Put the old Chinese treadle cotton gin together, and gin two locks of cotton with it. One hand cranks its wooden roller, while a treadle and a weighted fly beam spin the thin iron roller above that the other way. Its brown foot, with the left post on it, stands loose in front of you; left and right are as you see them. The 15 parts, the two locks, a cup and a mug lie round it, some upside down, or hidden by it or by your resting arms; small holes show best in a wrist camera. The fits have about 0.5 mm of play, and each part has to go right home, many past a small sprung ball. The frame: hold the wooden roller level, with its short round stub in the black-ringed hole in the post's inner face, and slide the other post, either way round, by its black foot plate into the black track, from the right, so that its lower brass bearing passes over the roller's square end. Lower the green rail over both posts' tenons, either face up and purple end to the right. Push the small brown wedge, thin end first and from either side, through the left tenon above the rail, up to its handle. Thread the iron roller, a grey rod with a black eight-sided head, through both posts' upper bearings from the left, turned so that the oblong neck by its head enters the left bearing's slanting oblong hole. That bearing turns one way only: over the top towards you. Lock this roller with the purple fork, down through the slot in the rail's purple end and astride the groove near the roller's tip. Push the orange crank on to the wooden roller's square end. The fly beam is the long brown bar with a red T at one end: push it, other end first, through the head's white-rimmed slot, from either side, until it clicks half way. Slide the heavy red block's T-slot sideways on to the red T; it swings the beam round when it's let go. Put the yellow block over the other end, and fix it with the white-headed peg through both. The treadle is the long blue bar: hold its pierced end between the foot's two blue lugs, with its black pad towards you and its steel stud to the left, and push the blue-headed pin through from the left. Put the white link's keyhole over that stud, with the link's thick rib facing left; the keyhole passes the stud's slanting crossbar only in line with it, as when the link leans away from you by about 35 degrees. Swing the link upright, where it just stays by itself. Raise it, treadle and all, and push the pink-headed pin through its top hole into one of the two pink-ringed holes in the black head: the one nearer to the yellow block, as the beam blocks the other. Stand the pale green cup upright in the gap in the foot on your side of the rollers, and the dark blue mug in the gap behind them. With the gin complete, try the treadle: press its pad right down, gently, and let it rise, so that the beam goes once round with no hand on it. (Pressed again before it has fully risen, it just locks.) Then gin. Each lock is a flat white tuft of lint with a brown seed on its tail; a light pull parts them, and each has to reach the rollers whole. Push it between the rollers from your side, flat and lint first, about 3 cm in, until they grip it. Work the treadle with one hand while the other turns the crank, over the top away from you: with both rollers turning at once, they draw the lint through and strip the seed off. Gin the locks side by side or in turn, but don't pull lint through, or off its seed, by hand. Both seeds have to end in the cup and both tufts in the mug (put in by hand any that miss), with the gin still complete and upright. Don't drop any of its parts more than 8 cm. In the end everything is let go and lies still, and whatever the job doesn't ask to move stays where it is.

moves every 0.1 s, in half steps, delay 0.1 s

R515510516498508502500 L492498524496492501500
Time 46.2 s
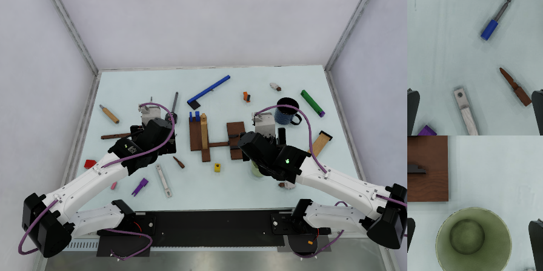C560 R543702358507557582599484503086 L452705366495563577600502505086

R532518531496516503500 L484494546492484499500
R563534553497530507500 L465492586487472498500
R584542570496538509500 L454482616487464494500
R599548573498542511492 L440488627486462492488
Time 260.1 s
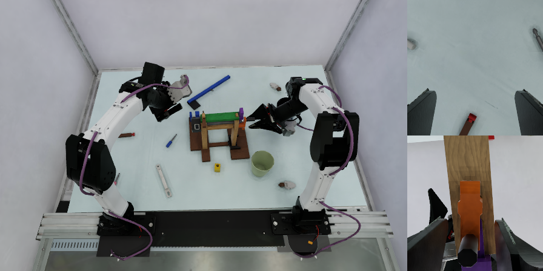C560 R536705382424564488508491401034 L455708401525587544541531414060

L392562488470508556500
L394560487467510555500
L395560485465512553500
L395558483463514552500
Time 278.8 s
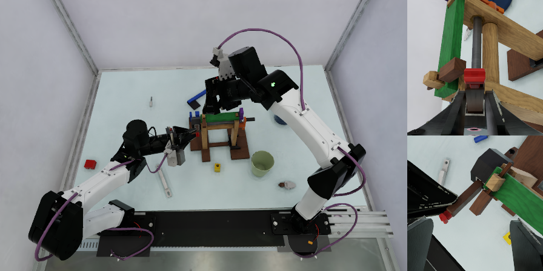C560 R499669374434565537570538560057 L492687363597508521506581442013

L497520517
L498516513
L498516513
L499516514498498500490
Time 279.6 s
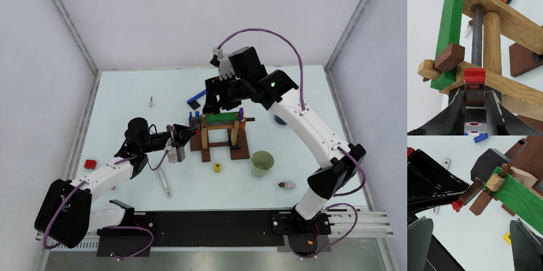C560 R499669374434565537570538560057 L492690367597507521506581442013

L500508502
L500506500
L500506500
L500506500
L500506500
L500506500
L500506500
L500506500
L500506500
L500506500
L500506500
L500506502498500500490
L501504504500500500490
L499504504
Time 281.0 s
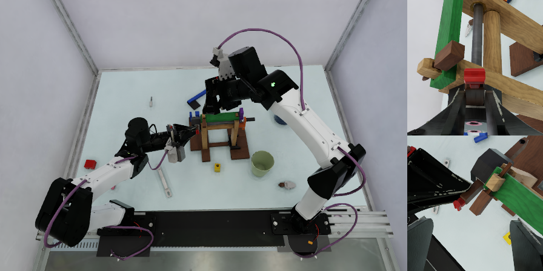C560 R499669374434565537570538560057 L492691367597507521506581442013

hold
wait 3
L502500500
L502500500500500500516
L500500500500500500516
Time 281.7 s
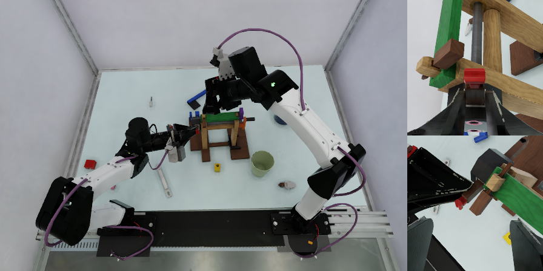C560 R499669374434565537570538560057 L492691368597507521507581442014

L500500500500500500515
L500496498
L500492498
L500492498
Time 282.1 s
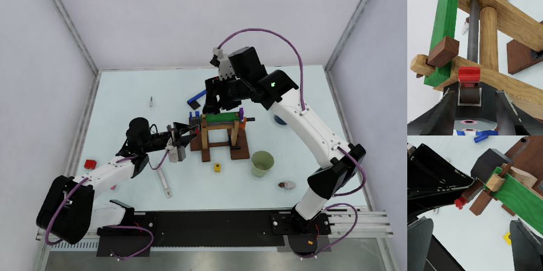C560 R499669374434565537570538560057 L492692368597508521506581441028

L500492498
L483484487
L467478474
L449476469500498500500
L443480468494498501500
L444506486478490502500
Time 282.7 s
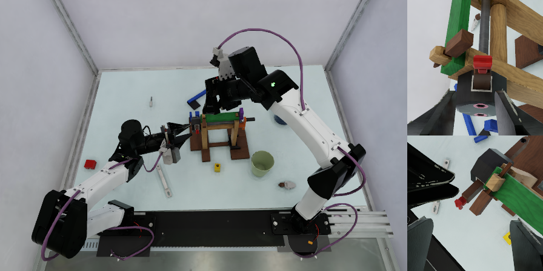C560 R499669374434565537570538560057 L485686366597505526510583445028

L448530504464482503500
L452546517453476501500
L454552527449470499500
L453546531449464497509
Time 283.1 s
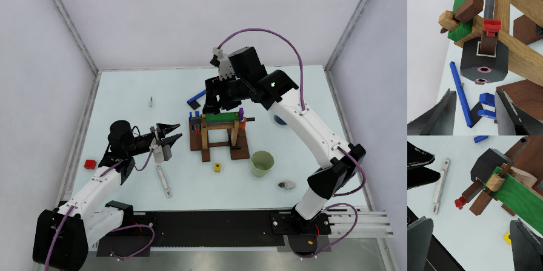C560 R499669374434565537570538560057 L477690367593510534516574435028

L452540535451460497509
L450536538454458494510
L448532540456456494505
L446526540458456492507
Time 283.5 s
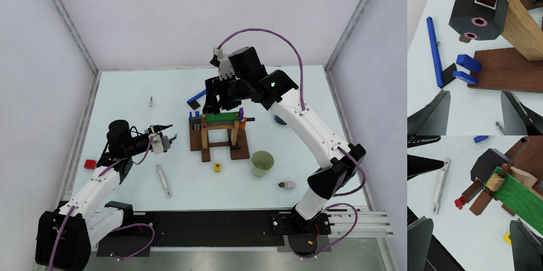C560 R499669374434565537570538560057 L470697372586519548530558424040

L446526540460454491505
L444522539462454491506
L446518538464454490500
L444516537466452490506
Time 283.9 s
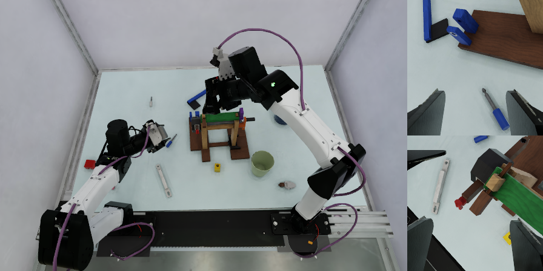C560 R499669374434565537570538560057 L462704377575527560547541422048

L443516535468452490500
L443516533468450490506
L441514533470450489500
L441512531472448489505
